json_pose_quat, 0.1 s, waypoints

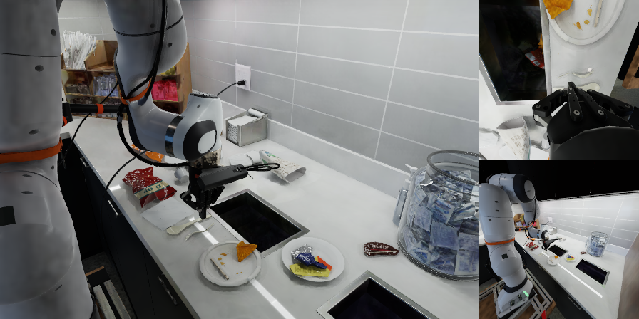R 369 243 48, -4 5 -100, -100 -4 4, 4. Camera 57 -417 574, 50 75 -44, 83 -55 0
{"arm": {"position": [0.369, 0.243, 0.048], "rotation": [0.005, -0.721, 0.692, 0.034], "gripper": 0.004}}

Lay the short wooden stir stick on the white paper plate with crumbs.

{"arm": {"position": [0.365, 0.187, 0.060], "rotation": [0.021, -0.737, 0.675, 0.025], "gripper": 0.000}}
